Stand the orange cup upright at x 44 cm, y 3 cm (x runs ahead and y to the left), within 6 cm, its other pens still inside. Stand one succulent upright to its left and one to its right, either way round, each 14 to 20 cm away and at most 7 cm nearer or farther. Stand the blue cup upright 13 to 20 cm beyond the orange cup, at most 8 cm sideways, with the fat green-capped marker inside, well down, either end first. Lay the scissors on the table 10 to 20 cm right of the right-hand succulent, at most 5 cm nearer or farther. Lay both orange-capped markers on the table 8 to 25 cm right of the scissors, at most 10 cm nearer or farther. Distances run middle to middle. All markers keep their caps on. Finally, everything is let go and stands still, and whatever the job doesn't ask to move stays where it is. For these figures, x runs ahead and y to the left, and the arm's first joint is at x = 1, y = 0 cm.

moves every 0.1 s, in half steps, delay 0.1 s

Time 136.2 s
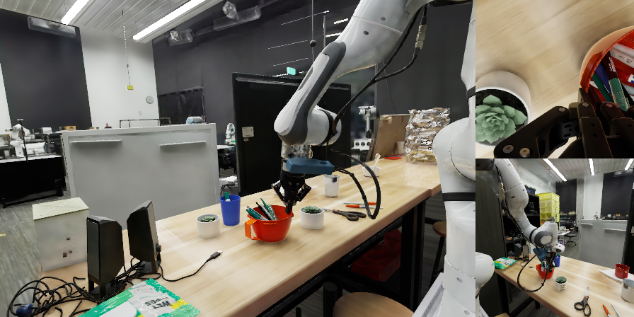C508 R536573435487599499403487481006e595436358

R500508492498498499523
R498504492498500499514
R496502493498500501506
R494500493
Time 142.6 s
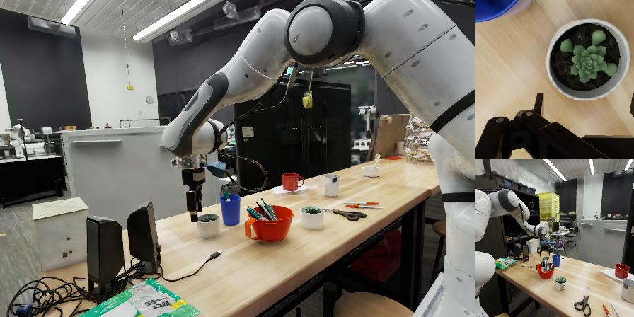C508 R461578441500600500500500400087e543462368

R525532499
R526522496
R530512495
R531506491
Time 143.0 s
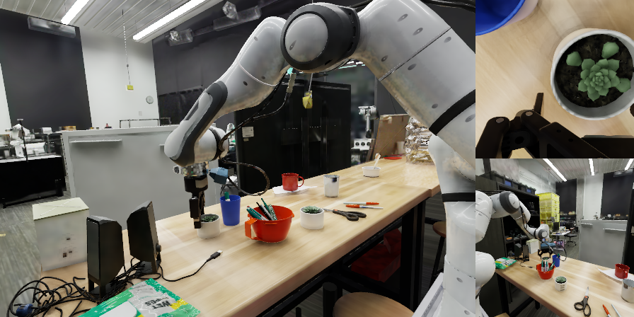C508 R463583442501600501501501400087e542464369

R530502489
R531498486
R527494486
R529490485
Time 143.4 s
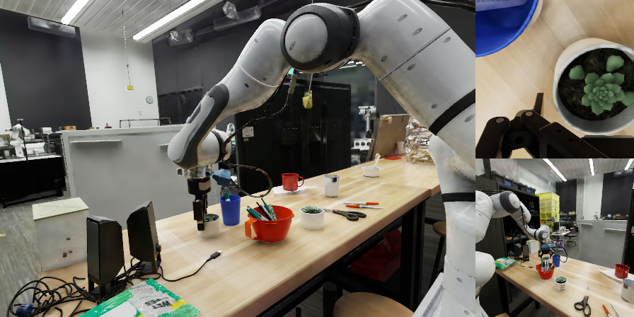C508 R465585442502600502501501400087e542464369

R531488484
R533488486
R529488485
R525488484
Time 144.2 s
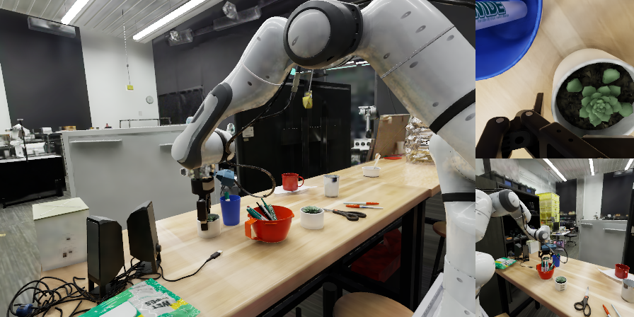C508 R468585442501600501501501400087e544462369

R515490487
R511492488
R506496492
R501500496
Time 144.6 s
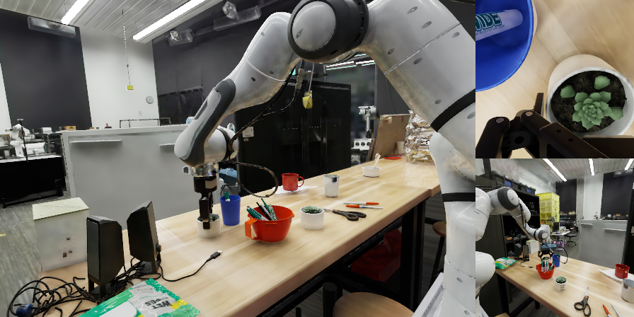C508 R470583441500600500500500400087e545460368

hold
R496504501
R494504502
R494504502
R497504503
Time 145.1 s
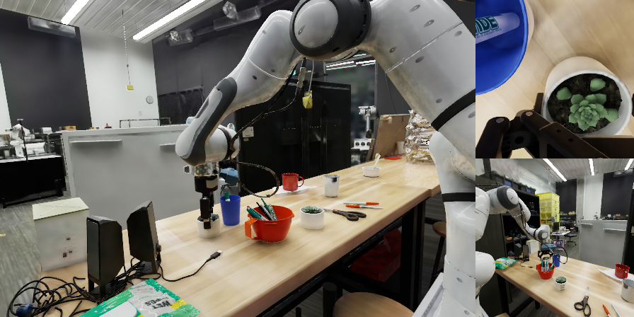C508 R470583440500600500500500400087e546459368

R497504503
R497504505
R497504505
R497504505
R497504505
R497504505
R497502505
R497500503
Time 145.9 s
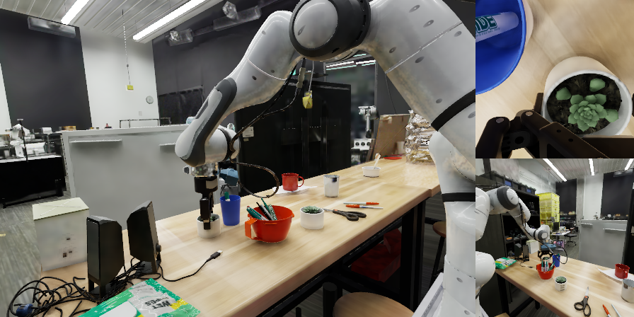C508 R470583440500600500500500400087e546460368

R497498503
R497498503
hold
hold
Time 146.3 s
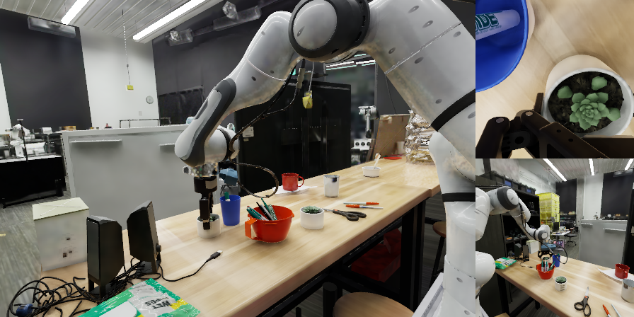C508 R470583441500600500500500400087e545460368

hold
hold
hold
R501500498498500499460
R501498498498500499460
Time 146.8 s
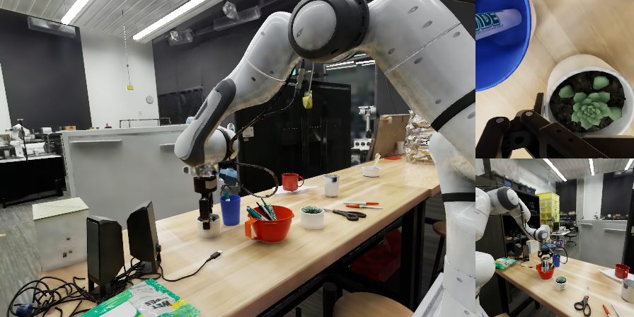C508 R470583441500600500500500400086e545460368

R501500498498500499460
R503498497498500499460
R503498497498500499460
R503498497498500499460
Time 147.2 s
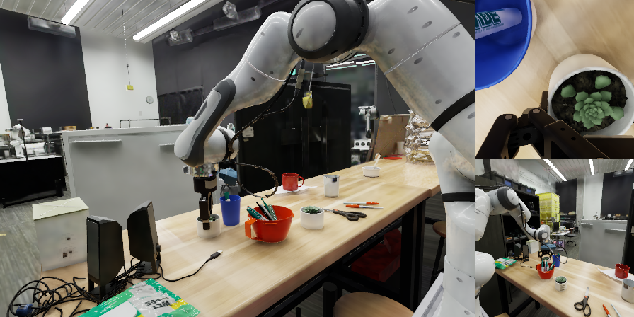C508 R470583441500600500500500400078e545460368

R503498497
R503498497
R503498497
R503498497
R502468485
R500438471
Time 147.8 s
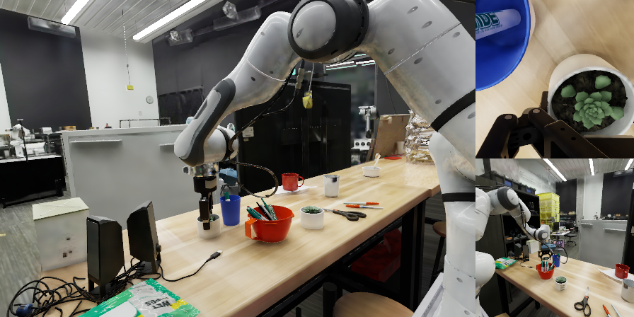C508 R470583441500600500500500400078e545460368

R509402453500502500490
R521372437502504501490
R541362421502506501490
R562366406502508499490
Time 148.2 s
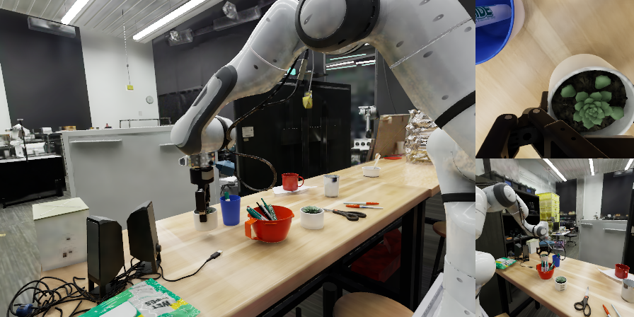C508 R468570435500600499499499400078e551454364

R576396398502506499490
R580426397502506499490
R579452401
R575482402
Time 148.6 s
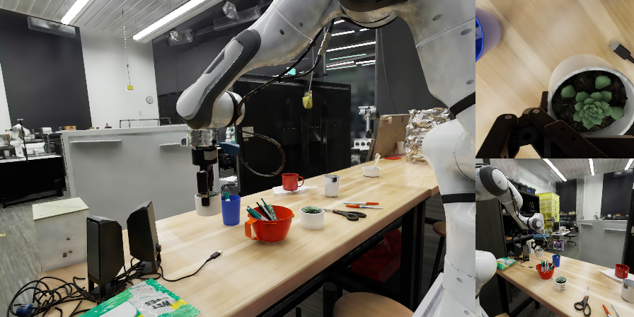C508 R474558424500600498497498400078e562445359

R572504405504504501490
R565516411505504503490
R557534418507504504490
R550546424508504506490
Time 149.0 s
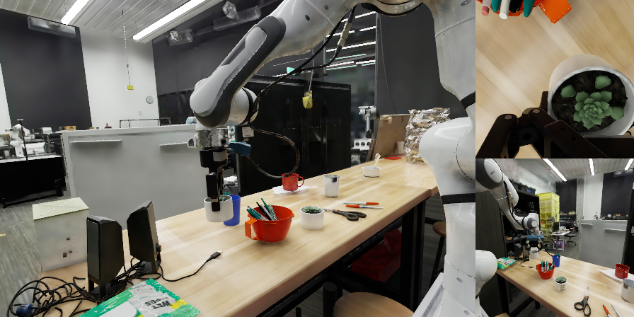C508 R484560410503600496494497400078e571440356

R544550430508502506490
R537556437506502507490
R531554445507502508490
R526548455507500508490
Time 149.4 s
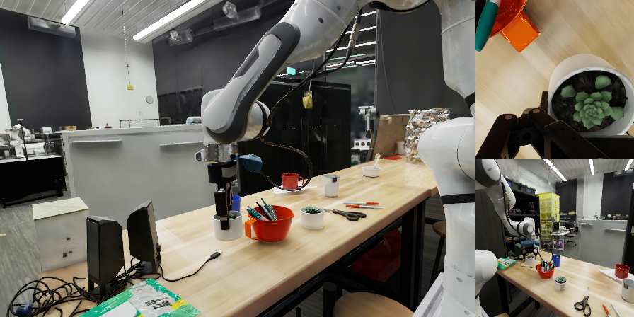C508 R489570402503600497492497400078e574439354

R520540461507500508490
R512526469506500507490
R504522478506500507490
R499520484506500507490
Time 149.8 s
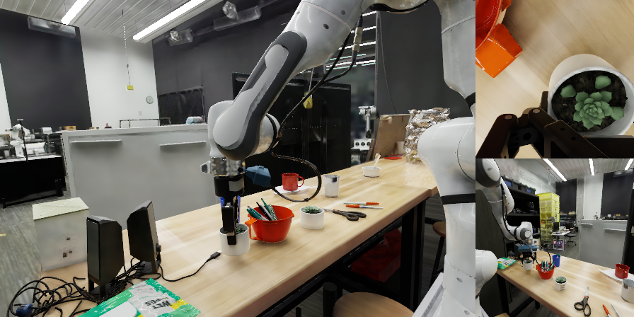C508 R492576398503600497491498400078e573439354

R496522487506500507490
R497524489504500507490
R496524487504500507490
R494522487504500507490
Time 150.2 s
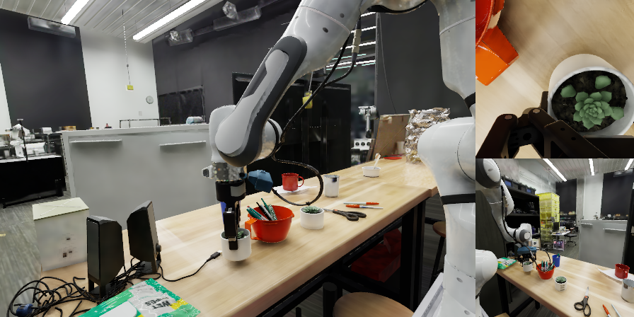C508 R493579398503600498491498400078e572440354

R494522487504498507490
R493518485504498507490
R494512487502498506490
R494506487502498506490
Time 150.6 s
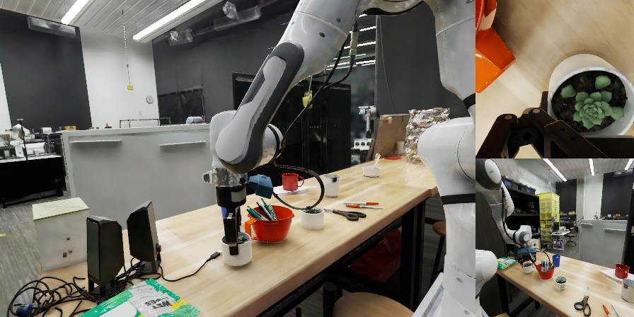C508 R493582397503600499491499400078e570441354

R492500488502498508490
R491498490502498508490
R491498490502498508490
R495498489502498506490
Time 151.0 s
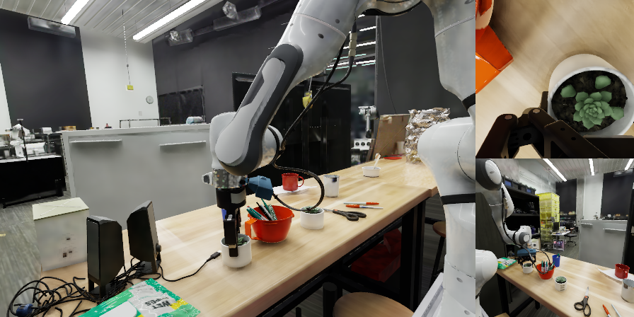C508 R493582397502600499491499400078e569441354

R500498492
R503498495
R504496499
R504494499
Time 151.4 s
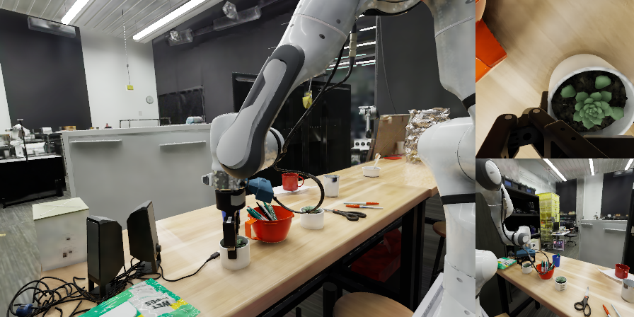C508 R492583396501600500491500400078e569441354

R502492499
R502494501
R502496501
hold
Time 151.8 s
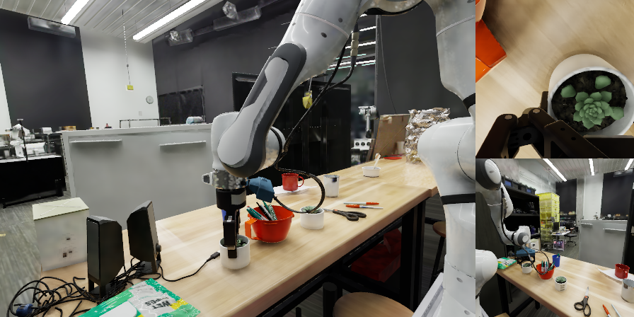C508 R492582396500600500491500400078e570440354

hold
hold
hold
hold
R500500500500500500514
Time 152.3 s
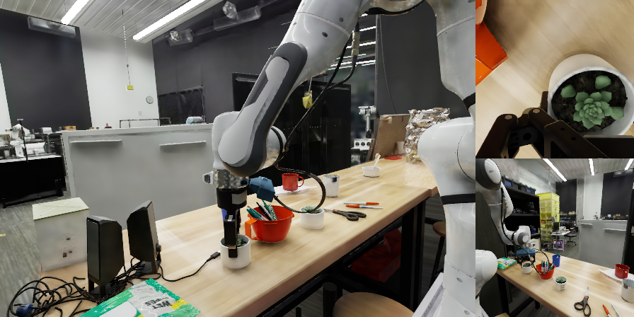C508 R492582396500600500491500400078e570440354

R500500500500500500510
R500500500500500500510
R500500500500500500505
hold
